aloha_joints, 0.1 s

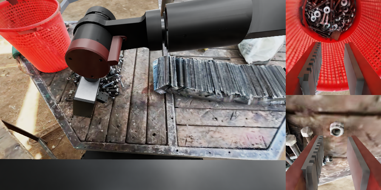R joints 26 123 -9 -61 -60 -58 1, 324 181 27, 1 39 -92, -100 2 -1, 21. L joints -69 79 88 -58 10 -90 44, 544 373 249, 19 -1 -98, 63 77 12, 20. Torso joints 132. Base. Head 0 57. Camera 109 0 417, 55 0 -84, 0 -100 1
[-1.201, 1.379, 1.528, -1.008, 0.178, -1.573, 0.766, 0.28, 0.455, 2.143, -0.159, -1.063, -1.044, -1.017, 0.015, 0.29, 0.132, 0.000, 0.000, 0.000, 0.000, 1.001]

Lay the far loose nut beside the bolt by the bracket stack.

[-1.201, 1.379, 1.528, -1.008, 0.178, -1.573, 0.766, 0.29, 0.451, 2.144, -0.164, -1.064, -1.047, -1.012, 0.016, 0.28, 0.132, 0.000, 0.000, 0.000, 0.000, 0.999]
